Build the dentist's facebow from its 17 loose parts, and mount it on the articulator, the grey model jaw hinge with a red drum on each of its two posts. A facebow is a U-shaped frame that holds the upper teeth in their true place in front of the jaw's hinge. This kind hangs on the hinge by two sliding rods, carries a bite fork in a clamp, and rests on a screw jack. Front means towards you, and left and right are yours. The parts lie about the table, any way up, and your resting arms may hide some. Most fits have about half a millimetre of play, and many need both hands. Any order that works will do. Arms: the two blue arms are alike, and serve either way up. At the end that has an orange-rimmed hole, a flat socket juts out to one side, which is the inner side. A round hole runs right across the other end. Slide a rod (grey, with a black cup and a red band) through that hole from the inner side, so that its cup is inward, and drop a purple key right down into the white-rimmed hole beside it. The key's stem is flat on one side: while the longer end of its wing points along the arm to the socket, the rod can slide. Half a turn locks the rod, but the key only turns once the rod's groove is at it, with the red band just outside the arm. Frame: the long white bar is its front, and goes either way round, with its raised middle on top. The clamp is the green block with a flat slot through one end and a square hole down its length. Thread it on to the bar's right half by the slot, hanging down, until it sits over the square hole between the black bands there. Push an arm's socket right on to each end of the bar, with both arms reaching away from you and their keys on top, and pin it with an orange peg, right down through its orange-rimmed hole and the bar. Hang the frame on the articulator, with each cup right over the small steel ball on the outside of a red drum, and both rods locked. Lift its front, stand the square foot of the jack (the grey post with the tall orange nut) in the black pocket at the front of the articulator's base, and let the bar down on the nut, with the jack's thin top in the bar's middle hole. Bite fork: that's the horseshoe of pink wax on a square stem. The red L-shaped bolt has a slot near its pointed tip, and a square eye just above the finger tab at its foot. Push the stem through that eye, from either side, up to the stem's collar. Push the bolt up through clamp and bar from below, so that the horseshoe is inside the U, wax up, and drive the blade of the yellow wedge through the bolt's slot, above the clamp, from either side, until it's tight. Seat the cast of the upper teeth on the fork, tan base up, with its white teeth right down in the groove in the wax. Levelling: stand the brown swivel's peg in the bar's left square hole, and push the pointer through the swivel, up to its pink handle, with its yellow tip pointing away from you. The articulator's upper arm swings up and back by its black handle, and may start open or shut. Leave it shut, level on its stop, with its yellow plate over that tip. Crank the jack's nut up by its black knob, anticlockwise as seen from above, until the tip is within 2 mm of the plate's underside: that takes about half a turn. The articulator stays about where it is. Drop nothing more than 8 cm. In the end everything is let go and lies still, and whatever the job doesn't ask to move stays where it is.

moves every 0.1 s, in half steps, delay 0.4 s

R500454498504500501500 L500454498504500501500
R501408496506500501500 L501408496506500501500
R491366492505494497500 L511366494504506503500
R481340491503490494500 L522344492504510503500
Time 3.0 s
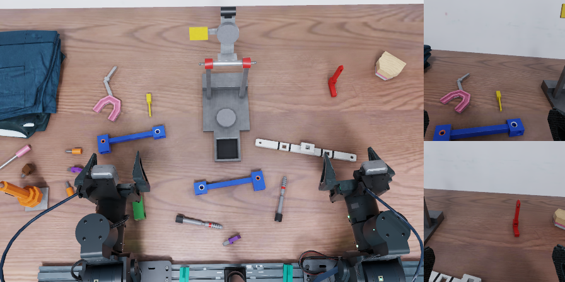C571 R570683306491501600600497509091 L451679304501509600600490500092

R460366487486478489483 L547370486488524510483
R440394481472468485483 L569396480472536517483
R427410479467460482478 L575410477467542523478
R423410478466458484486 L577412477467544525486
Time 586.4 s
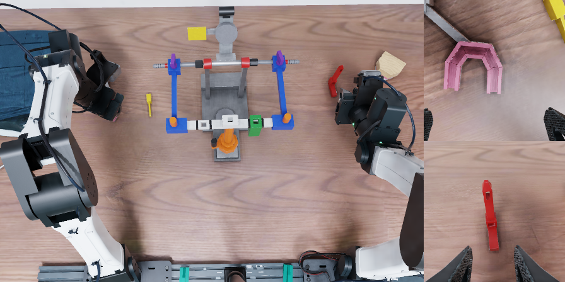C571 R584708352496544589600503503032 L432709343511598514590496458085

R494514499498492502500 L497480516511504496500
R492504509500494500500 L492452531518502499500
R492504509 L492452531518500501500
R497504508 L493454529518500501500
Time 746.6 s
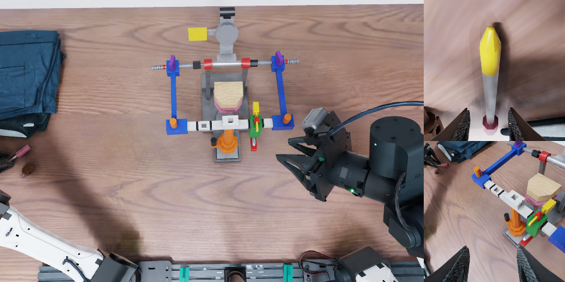C571 R531649293427546550563517576036 L368721314541583537433500575029

R502494500
R502496500
hold
hold
L498500500502498500494
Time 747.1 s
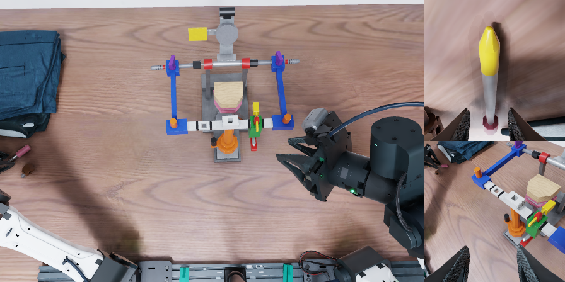C571 R531649293427546550563517576036 L368721314541583537433500575029

L500500500500498498494
L502500498500498498488
L502500498500498498488
L502500498500498498490
L502500498500498498492
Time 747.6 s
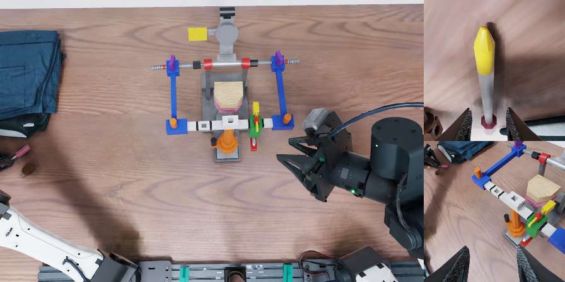C571 R531648293427546550563517576036 L368721314540584537433499575024

L502500498500498498494
L504500499500498498495
L505500497501498496495
L505500497499498496495
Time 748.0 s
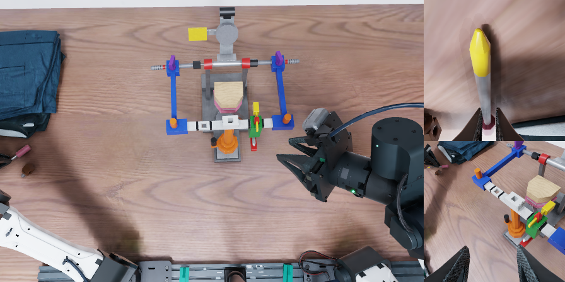C571 R531648293427545550563517576036 L368721314540584537433499575006

L505500497501498496504
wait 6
L504500501
L504502501
L504502499
L504502499
L502502498
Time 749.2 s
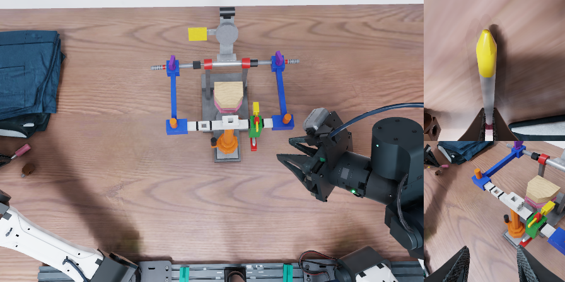C571 R531648293427545551563517576036 L368721314540583538433498575005

L502502498
L511524494495500493514
L520546489490500486509
L520544489490500486500
L518544489490500486500
L513540494496498487500
L511538498500498490500
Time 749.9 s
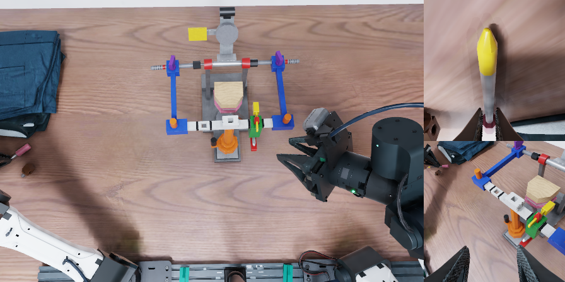C571 R531648293427545551563517576036 L368721314540583538433498574016

L511540498500498490500
L513540496498500489500
L513540494496500489500
L513540494494500489500
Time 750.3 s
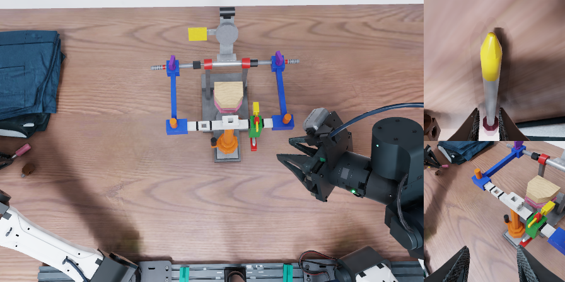C571 R531648293427545551563517576036 L368722315541582538433499574015

L513540494494500491500
L511540494496500491500
L503520492494500497500
L497500491495502503500
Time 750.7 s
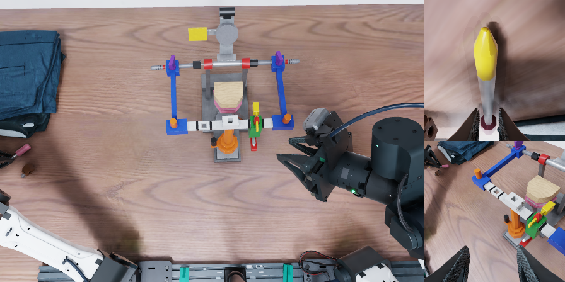C571 R531648293427545551563517576036 L368722315542582540433498574015

L497500493495502503500
L495502493
L495502493
L495502493
L495502493
L495502493
L495502493
L497502495
L497502495
L497502495
L497502495
L497502495
L497502495
L496500497
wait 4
L503502505503496496500
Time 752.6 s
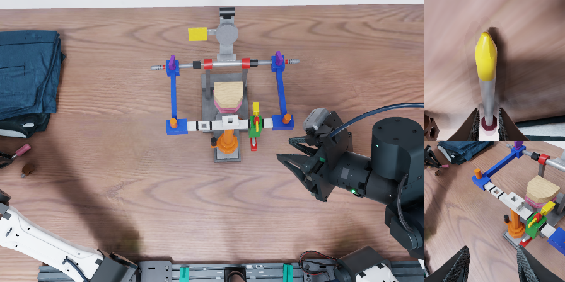C571 R531648293427545551563517576036 L368722315541583538434498575015

L504502509505494495500
L504500509503494494494
L507502507503494494494
L505502507503494494492
L505502507503494494493
L505502507503494494495
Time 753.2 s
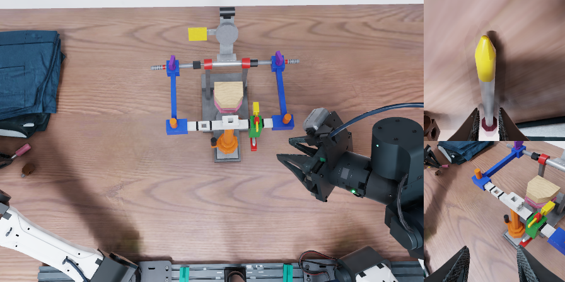C571 R531648293427545551563517576036 L368722314540583538434498575011

L505502507503496494495
L505502507503496496495
L505502507503496496495
L505502507503496494495
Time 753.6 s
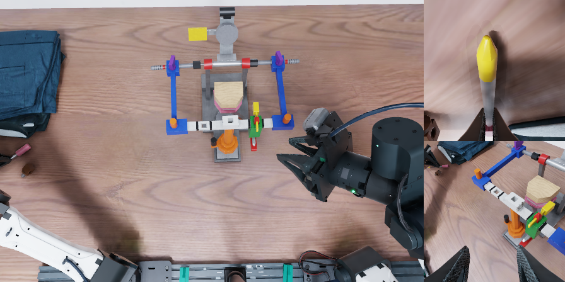C571 R531648293427545551563517576036 L368722314540583538433498575005

L505502505503494494495
L503502507503494496495
L504504503502498498495
L504506499500500498495
L504506499
L504506501
L504506503
L504506503
L502506502
L502506502
L502506502
L502506502
L502506502
L504506503
L504504503
L504504501
L504506499
L499472506504500501495
L498440512508498499495
L511430508509500497495
L521430506509502497495
L552430505514510499495
L576432508522516500495
L615428506529526499495
L640424511535534500495
L656420512537538499495
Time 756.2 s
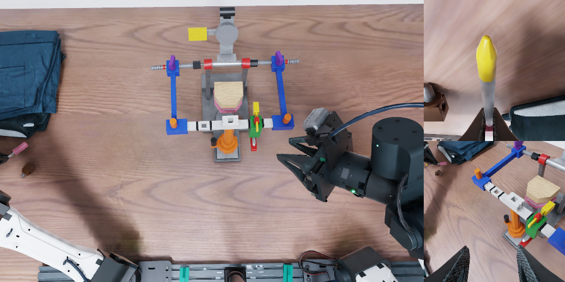C571 R531648293427545551563517576036 L370714313542583537434499575006

L658418512541540499495
L657422510541540497495
L657424508541540495495
L659426506540538495495
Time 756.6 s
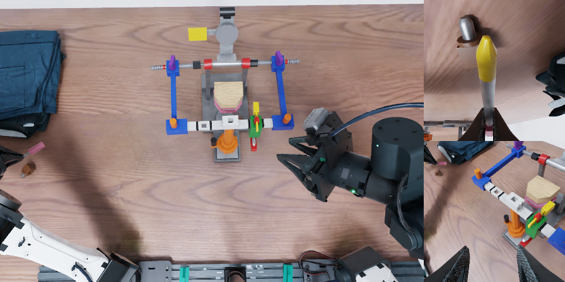C571 R531648293427545551563517576036 L390704312547579539447491584005

L662426503538538493495
L660426502538538493495
L658426502538538491495
L661428498535536488495
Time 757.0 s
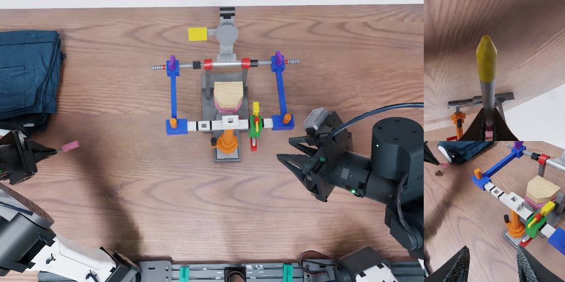C571 R531648293427545551563517576036 L415692311555573540467475591005

L661428496531534485495
L662428493529532485495
L660428492525530484495
L661428486522532482495
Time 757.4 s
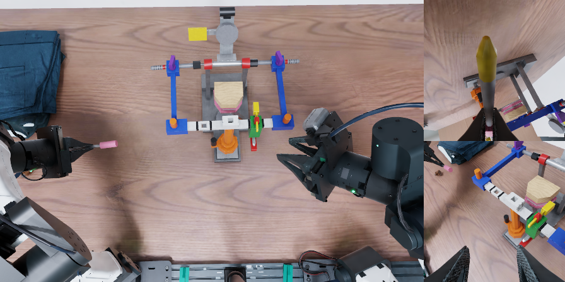C571 R531648293427545551563517576036 L440681311563568538489459591005

L660430482516532480495
L655426483515530484495
L651418485516528489495
L648426488512528490495
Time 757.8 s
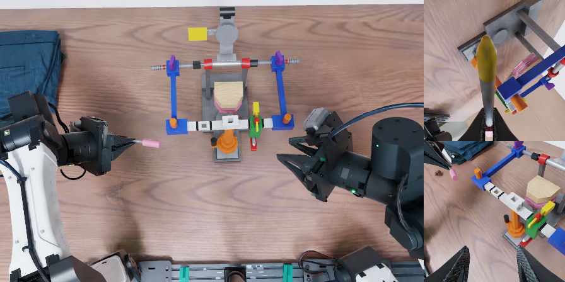C571 R531648293427545551563517576036 L465669311570561536511440580005

L645432494509526494495
L636442492507524495495
L625452494505522497495
L598466499502516498495
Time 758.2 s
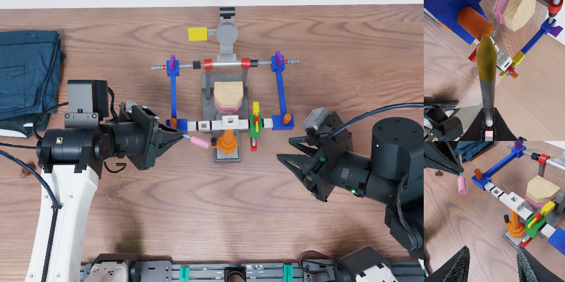C571 R531648293427545551563517576036 L492657310579554529526427564005

L577474502502512498495
L544486504
L526492505
L511502498
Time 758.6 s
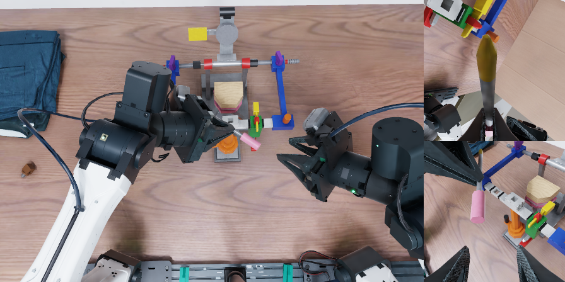C571 R531648293427545551563517576036 L513647308584550520534422552005

L506508489498504500495
L506508489
L506508487
L506508487
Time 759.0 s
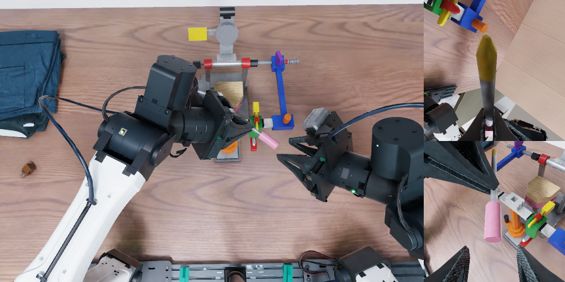C571 R531648293427545551563517576036 L517646308584551520535421550005

L506508487
L506508487
L506508487
L504506489
L504502491
L503498492
L503498494
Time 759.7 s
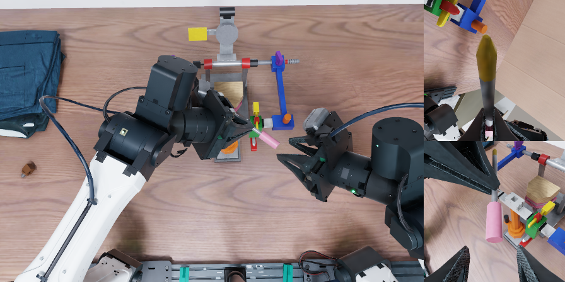C571 R531648293427545551563517576036 L518647308584551519536422551005

L501498494
L501498494
L501498494
L503498494
L501498494
L501498494
L501498494
L501498494
R495518507508504487500 L503498494
R489536516517508475500 L503498496
R484542520524510466500
R490550521527514460500
R498546524518514469500
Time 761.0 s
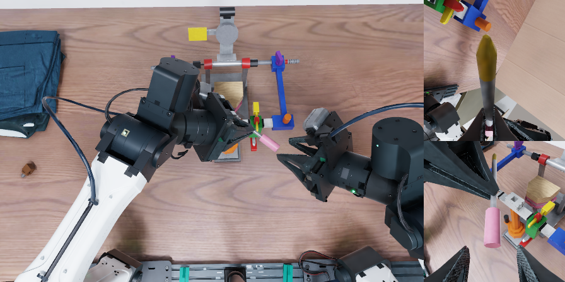C571 R531648293427545551563515576036 L518647307584551518536422551005

R503544527510514477500
R504540525503510484500
R497540516498506487500
R497538508496504491500
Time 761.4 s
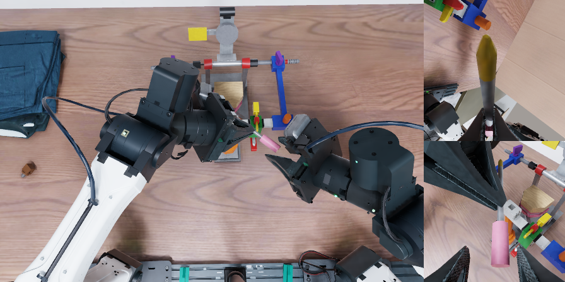C571 R527650295432545558564496577036 L518647307584551518536422551005

R497536506493504495500
R498532502493504495500
R498530502495504495500
R496516499496500497500
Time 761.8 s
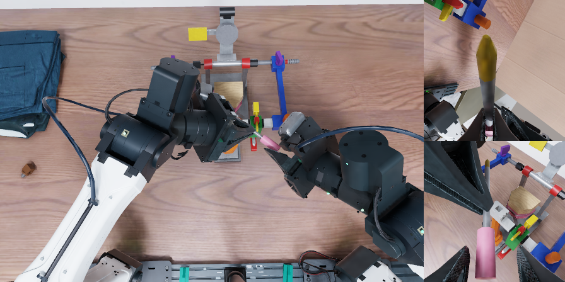C571 R527651298436546562566492574036 L518647306584551518536422551005

R493502495498496498500
R493502495
R494502497
R495502495
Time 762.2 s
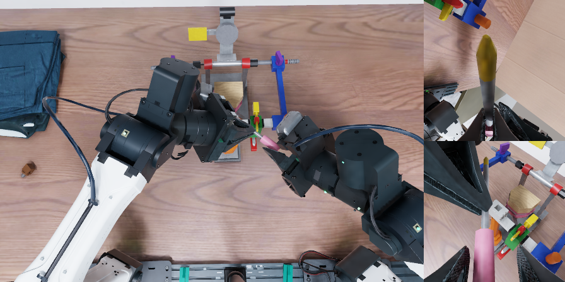C571 R527652298437546562567492574036 L518647306584551518536422551005

R495502495
R495502495
R494502497
R494504497
R494504497
R495504495
R495504495
R494504497
R494504497
R495504495
R494504497
R494504497
R494504497
R495502495
R494504497
R494502497
R495502495
R495500495
R495500495
R497500495
R497500495
R496500497
R496500497
R496500497
R496502497
R497502495
R497502495
R496502497
R501496494502502498494
R505490493504504499494
R505490493502506498490
R507488495502508500493
R505492497502508502495
R506496499500506502500
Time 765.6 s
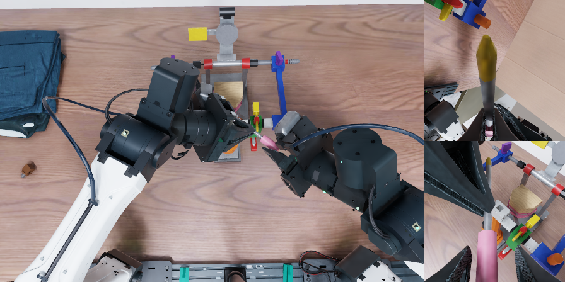C571 R526652297436547561565491575030 L518647306584551518536422551005

R506498499500506502500
R506500501
R506500501
R506500501
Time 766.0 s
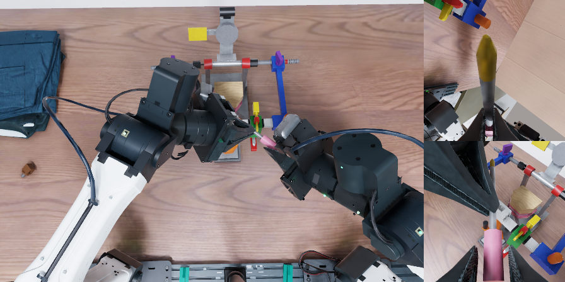C571 R526651297437546562566490574022 L518647306584551518536422551005

R506500501
R506500501
R500504500498502500500
R496508499498498498500
R496506499
R496506499
R498506500
R498506500
R498506500
R498506500
R498506500
R498506500
R498506500
R498504500
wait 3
R500502498498500500477
R500502500498500500477
R498502498500500500487
R498502498500500500487
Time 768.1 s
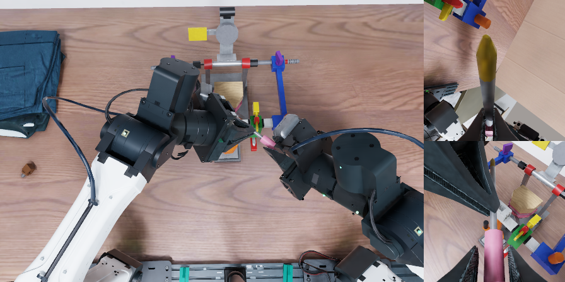C571 R526651297437547562566491575022 L518647306584551518536422551005

R500502498498500500487
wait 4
L498500500500500500525
L498500500500500500525
L498500500500500500517
R498496502
R498496502
